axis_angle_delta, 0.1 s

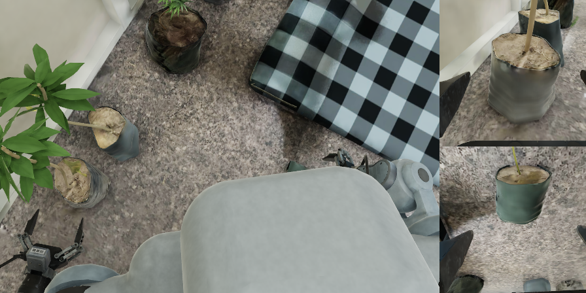R 189 -191 124, 20 35 -91, -88 48 0, 101. L 192 392 132, 91 -31 -27, -32 -95 0, 101. Camera 63 49 1371, 18 -3 -98, -14 -99 0

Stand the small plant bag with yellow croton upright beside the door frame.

right position: 0.0 0.2 -2.7; rotation: 0.43 -0.84 0.33 0.1
left position: 0.0 0.0 0.0; rotation: -0.64 0.61 0.47 0.1; gripper: 10.1
